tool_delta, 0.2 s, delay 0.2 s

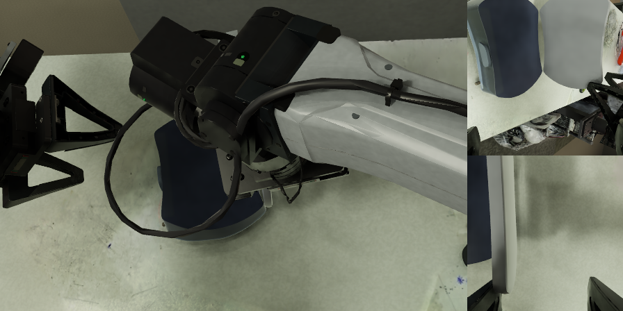R -52 565 296, 2 94 33, 99 -6 13, 60. L -243 529 305, 71 68 16, 68 -73 6, 95. Camera 710, -16 87 47, 98 18 0

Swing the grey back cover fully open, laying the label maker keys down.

R517491469509509504501 L500500500500500500499
